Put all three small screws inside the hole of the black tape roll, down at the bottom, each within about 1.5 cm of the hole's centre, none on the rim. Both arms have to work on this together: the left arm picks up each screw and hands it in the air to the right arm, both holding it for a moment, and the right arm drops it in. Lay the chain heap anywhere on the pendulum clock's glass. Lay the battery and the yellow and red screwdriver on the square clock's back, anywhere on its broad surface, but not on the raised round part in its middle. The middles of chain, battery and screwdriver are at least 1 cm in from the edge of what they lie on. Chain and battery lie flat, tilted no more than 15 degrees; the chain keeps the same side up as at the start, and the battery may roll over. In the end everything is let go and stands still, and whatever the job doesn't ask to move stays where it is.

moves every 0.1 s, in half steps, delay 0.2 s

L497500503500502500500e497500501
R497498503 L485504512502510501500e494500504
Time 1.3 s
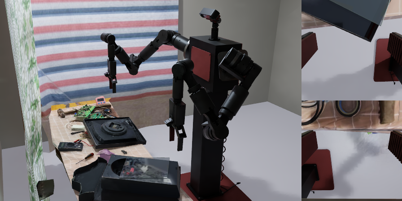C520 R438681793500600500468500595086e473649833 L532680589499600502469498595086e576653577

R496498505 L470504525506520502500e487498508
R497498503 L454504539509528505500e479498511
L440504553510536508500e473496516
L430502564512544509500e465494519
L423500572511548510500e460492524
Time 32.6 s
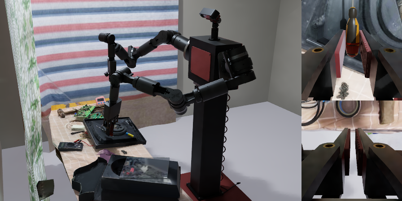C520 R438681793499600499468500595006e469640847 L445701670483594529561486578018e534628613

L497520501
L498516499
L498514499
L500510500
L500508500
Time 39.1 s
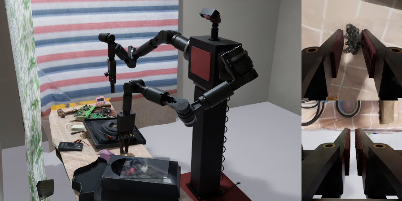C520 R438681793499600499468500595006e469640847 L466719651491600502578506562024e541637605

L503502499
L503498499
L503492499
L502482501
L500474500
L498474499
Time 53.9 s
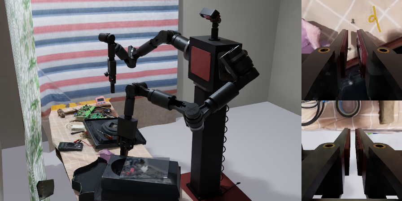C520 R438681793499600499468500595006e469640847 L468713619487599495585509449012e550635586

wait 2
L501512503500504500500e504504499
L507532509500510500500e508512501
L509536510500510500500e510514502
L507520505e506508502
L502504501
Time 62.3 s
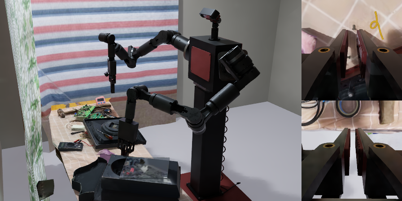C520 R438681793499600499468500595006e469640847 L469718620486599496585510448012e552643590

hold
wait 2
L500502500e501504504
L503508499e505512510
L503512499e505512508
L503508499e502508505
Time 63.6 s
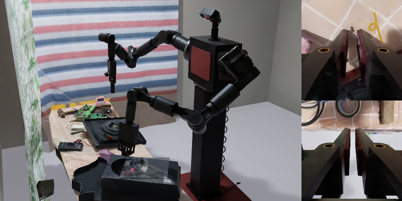C520 R438681793499600499468500595006e469640847 L469720620486599496585510449012e554646592

L500500500500500500495
L500502500500500500495
hold
hold
L500500500500500500506
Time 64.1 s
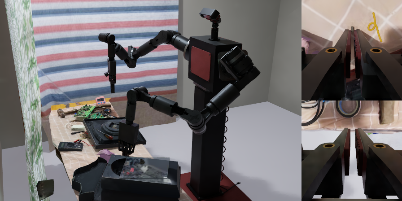C520 R438681793499600499468500595006e469640847 L470720620487599496585509448004e553645593

hold
L500494500
L500486500
L499478504
L498472506
L497470508
L498472506
L499482504
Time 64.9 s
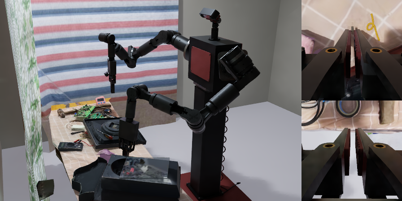C520 R438681793499600499468500595006e469640847 L470716621488599495585508448004e552644593

L499494502
hold
hold
L499498508504498499500e498498499
L495490532511494498500e489490502
L489480564521488495500e477478504
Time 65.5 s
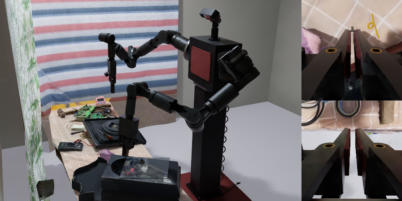C520 R438681793499600499468500595006e469640847 L470714622488599496585509449004e550642593

L484466592531482492500e468466507
L481448612538478490500e462456510
L479428629543474488500e460450511
L478410637546474485500e457444512
L476392636547474483500e459442513
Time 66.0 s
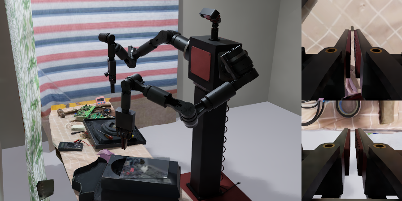C520 R438681793499600499468500595006e469640847 L467703647494597524594513469003e543634595

L477380628545472482506e463442514
L477376615542476483500e470446512
L500500500500500500500
L500500500500500500500
L501480520509494493500
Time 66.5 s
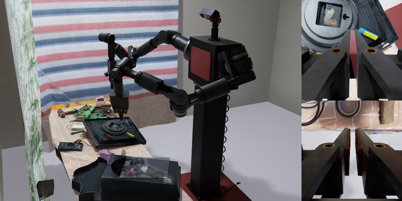C520 R438681793499600499468500595006e469640847 L463681673498586551599509489000e536623597

L495476515506498500500
L499498504
hold
hold
hold
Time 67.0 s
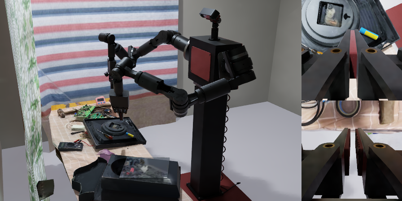C520 R438681793499600499468500595006e469640847 L463680674499584554599507492000e536623597

L500500500500500500514
L500500500500500500514
L500500500500500500513
L500500500500500500505
hold
hold
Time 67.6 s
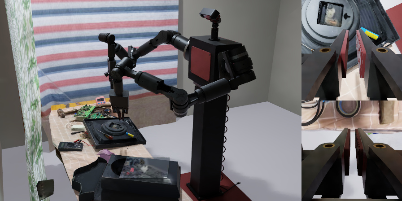C520 R438681793499600499468500595006e469640847 L463680674499584554599507492010e536623597

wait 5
L505520491492498497500e499502504
L520568473470496495500e499508515
L535614451444492495500e499518525
L540624438434490501500e500524534
L533608438433492510500e504528536
L521576452447496513500e504524531
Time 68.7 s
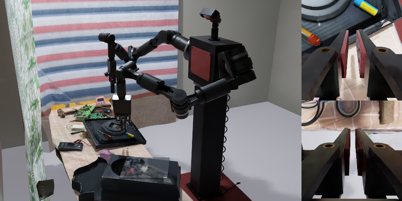C520 R438681793499600499468500595006e469640847 L468699664498598522600503499010e536625601

L513544475466500511500e503516522
L506516494488502504500e502508507
hold
hold
hold
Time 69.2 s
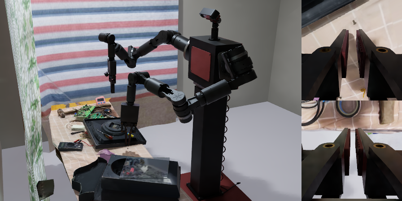C520 R438681793499600499468500595006e469640847 L471710657491599496600509500010e536629606

hold
L500502500500494500500e502502501
L499506502502482501500e503506503
L501512504504470499500e504510506
L504518506504460499500e505514508
L505522504504454499500e505514510
L507522505505454498500e504514512
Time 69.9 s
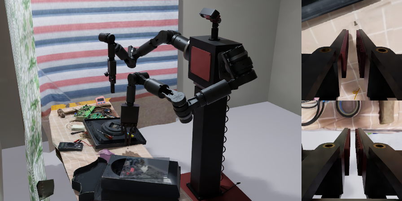C520 R438681793499600499468500595006e469640847 L471712657492600496597509522010e537631607

L507520505503458497500e504514512
L504516506503468499500e504510512
L502512505503480499500e504508506
L502504501500492500500e501504503
hold
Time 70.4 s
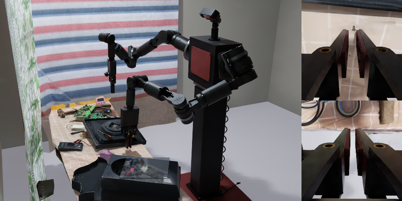C520 R438681793499600499468500595006e469640847 L472716658494600496585507553010e538634609

hold
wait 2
L501502503e503506503
L503508503e507516509
L503510503e509518510
L503506503e504510506
